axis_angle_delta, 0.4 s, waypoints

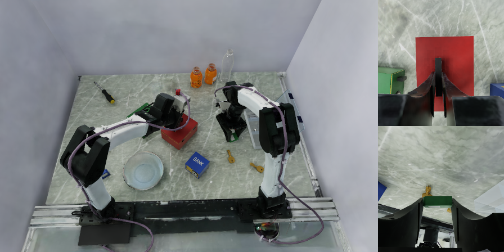R 307 -212 62, -10 9 -99, 41 -90 -12, 44. L 362 30 104, 56 -47 -68, -64 -77 0, 10. Camera -175 -1 952, 52 -2 -85, -3 -100 0

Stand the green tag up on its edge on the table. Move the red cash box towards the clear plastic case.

right position: -1.8 2.8 1.8; rotation: 0.67 -0.71 0.21 36.2; gripper: 0.0
left position: 5.1 -6.7 0.8; rotation: -0.10 -0.14 0.99 12.9; gripper: 0.0
